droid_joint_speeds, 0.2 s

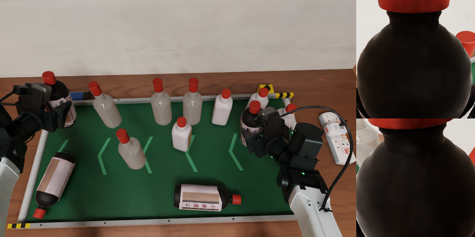R joints -13 76 44 1 -30 -25, 396 -255 203, 83 32 -45, 42 -90 12, 75. L joints 21 89 68 -8 35 25, 456 325 274, 88 -26 -40, -34 -93 -14, 75. Camera 78 -37 843, 48 1 -88, -1 -100 -2

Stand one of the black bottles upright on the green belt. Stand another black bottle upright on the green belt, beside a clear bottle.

[0.06, 0.13, -0.33, 0.75, 0.08, 0.39, 0.64, 0.14, 0.36, -0.22, 1.00, 0.13, -0.40, 0.64]
